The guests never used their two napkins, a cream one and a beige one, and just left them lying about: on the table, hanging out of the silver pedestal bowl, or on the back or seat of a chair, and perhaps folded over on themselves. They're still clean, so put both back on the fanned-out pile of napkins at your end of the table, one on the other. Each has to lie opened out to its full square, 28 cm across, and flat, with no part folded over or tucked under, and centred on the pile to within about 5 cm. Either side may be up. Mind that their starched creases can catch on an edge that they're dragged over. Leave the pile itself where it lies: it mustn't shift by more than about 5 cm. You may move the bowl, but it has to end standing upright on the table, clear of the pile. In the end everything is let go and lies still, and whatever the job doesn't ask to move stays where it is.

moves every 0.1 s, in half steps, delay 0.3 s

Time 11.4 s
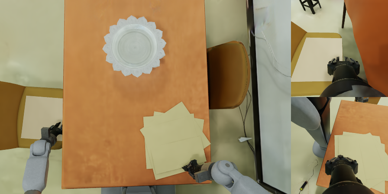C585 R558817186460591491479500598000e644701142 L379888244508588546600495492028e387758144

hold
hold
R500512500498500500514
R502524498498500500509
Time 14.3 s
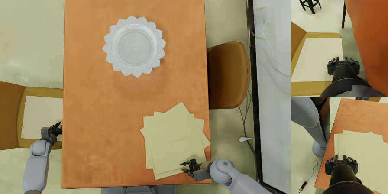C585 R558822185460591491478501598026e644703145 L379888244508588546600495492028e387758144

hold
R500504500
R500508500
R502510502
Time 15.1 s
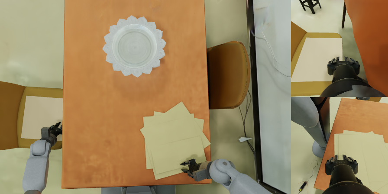C585 R558823185460591490478501598027e644703146 L379888244508588546600495492028e387758144

hold
hold
R502498500500500500493
R502494500500500500493
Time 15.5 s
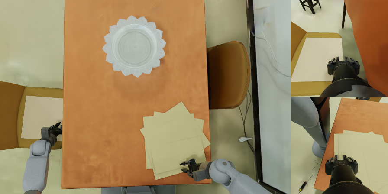C585 R557823185460591491478501598027e644703146 L379888244508588546600495492028e387758144

R502494500500500500474
R502496502500500500478
R500498502500500500488
R500498502500500500492
R500498502500500500492
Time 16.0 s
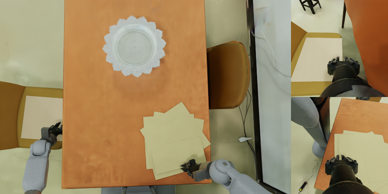C585 R557823185460591490478501598010e644703145 L379888244508588546600495492028e387758144

R500498502500500500492
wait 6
R500484504
R499468508
R497454516
R495448516
R497458514
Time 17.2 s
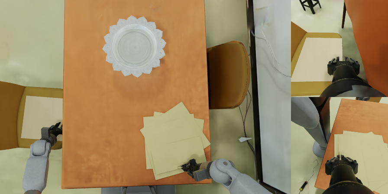C585 R557821185460591490478501598008e644703145 L379888244508588546600495492028e387758144

R497470510502500502492
R500484504
R500494502
hold
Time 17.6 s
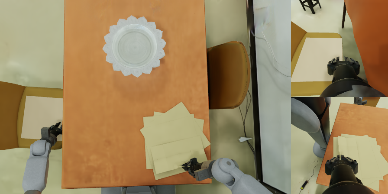C585 R557812188460591490478501598008e644701143 L379888244508588546600495492028e387758144

hold
hold
R497480510496500498492
R494462523492500499492
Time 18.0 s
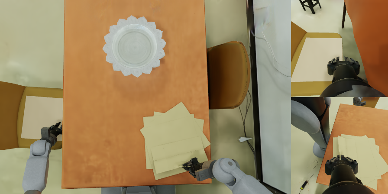C585 R557811189459591491478500598008e644700142 L379888244508588546600495492028e387758144

R486440553488498497492
R487428569483498493492
R481434596483500493492
R479448602481500493492
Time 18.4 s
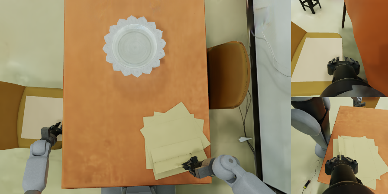C585 R556805190460591485478507597008e644701146 L379888244508588546600495492028e387758144

R478466612483500491492
R478480614483500489492
R478498614483500489492
R478514614483500489492
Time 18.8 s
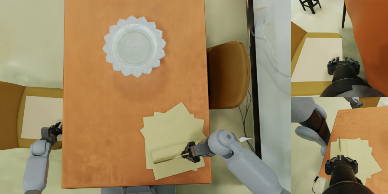C585 R552793207465589471477522595008e638707167 L379888244508588546600495492028e387758144

R481536606485500489492e410486617
R483548601487500489492e401474611
R490562589491500489492
R493570579493500490492
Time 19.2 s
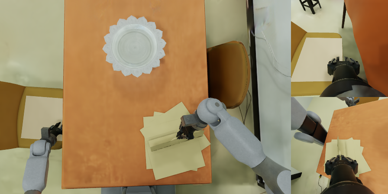C585 R547792228472587459478536591008e624709192 L379888244508588546600495492028e387758144

R494576557491500493492
R497578548493500490492e407518553
R500560534495502492492
R504544526498502494492
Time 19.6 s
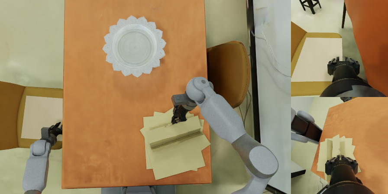C585 R543804244477585453478543588008e605708210 L379888244508588546600495492028e387758144

R505522512
R504510504
hold
hold
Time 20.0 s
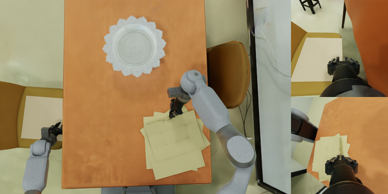C585 R542814250480584450480546586008e592711216 L379888244508588546600495492028e387758144

hold
hold
hold
hold
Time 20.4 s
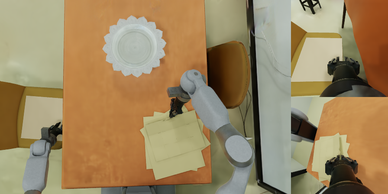C585 R542815251480584450480547586008e591712217 L379888244508588546600495492028e387758144

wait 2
R500482498504500502492
R500464498506500504492
R500434500509500509492
R498416498511502513492e557426478
R498408498513502513492e558418472
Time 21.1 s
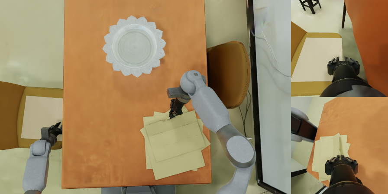C585 R542813250480585451480546587008e593709216 L379888244508588546600495492028e387758144

R506410494513500509492
R501410492513502511492
R498410494513502513492
R498416496513500513492e540444463
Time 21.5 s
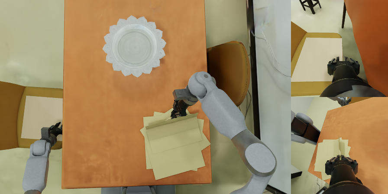C585 R542797250472586457478537590008e604697211 L379888244508588546600495492028e387758144

R498422496511500511492e532446466
R504446498508500505492
R502466498506502504492
R500484498
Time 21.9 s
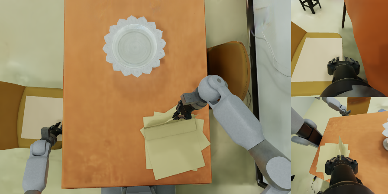C585 R541780249464586465475528593008e613688204 L379888244508588546600495492028e387758144

R498492502e500486498
Re496488502
hold
hold
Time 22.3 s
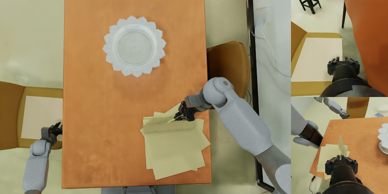C585 R542774248462586468475524594008e616684201 L379888244508588546600495492028e387758144

hold
hold
hold
hold
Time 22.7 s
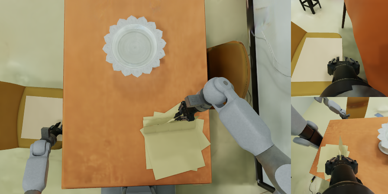C585 R542774248462587468476524594008e616682201 L379888244508588546600495492028e387758144

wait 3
R508478495504504502492
R516456493506508504492
R524456464513510507492
R526470436517510509492
R526502406513504509492e577504390
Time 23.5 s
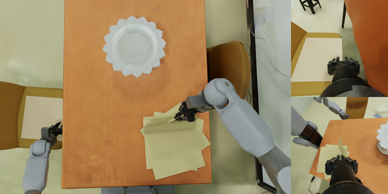C585 R543771248461587470477522595008e618682197 L379888244508588546600495492028e387758144

R519526394511500507492e565518393
R518544390508500505492
R515546393509500507492
R515552397509500509492
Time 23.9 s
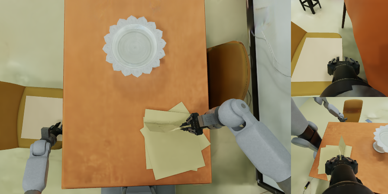C585 R548768236454587482482510598008e632681179 L379888244508588546600495492028e387758144

R513554401509500509492
R512564407506500506492
R510570411506500502492
R510578417504500500492
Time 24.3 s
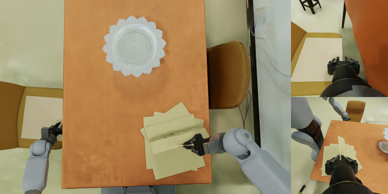C585 R552778216450586489481501598008e642689157 L379888244508588546600495492028e387758144

R507582421504500500492
R507586433504500496492
R506586441504502494492
R505582454504502494492
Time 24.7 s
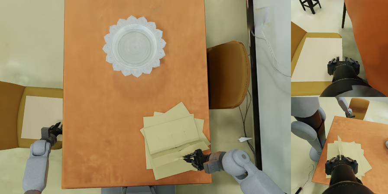C585 R555793200450586495481495598008e644696141 L379888244508588546600495492028e387758144

R503580456502500494492
R504562468
R506544476500500496493
R505524490
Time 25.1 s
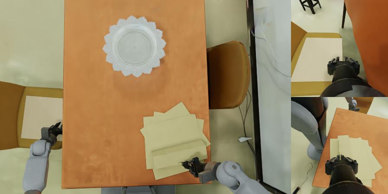C585 R556810191454589500482491598008e644697137 L379888244508588546600495492028e387758144

R503510492
hold
hold
hold
